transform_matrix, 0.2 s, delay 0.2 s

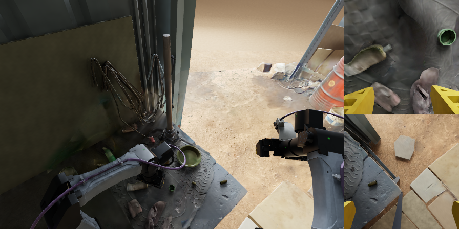R 275 -355 299, 45 0 -89, -2 -100 -1, 93. L 213 111 126, 13 0 -99, -28 -96 -3, 51. Camera -95 25 867, 69 2 -73, 4 -100 2
right matrix: 0.892 -0.020 0.451 0.275 -0.020 -1.000 -0.004 -0.355 0.451 -0.006 -0.893 0.299; gripper: 0.093
left matrix: 0.950 -0.285 0.127 0.213 -0.287 -0.958 -0.004 0.111 0.123 -0.033 -0.992 0.126; gripper: 0.051

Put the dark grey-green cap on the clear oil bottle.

left matrix: 0.997 -0.083 0.001 0.223 -0.083 -0.996 0.010 0.029 0.001 -0.010 -1.000 0.069; gripper: 0.050
